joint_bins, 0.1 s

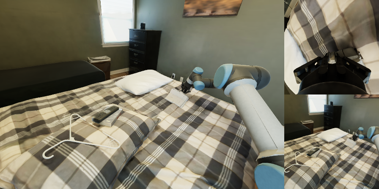R joints -224 -19 48 -140 -80 67, 788 -523 121, 38 -13 -91, -86 30 -41, 18. Camera 260 488 685, 65 -57 -51, -64 -77 5

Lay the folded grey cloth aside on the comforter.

128 128 128 128 128 128 1
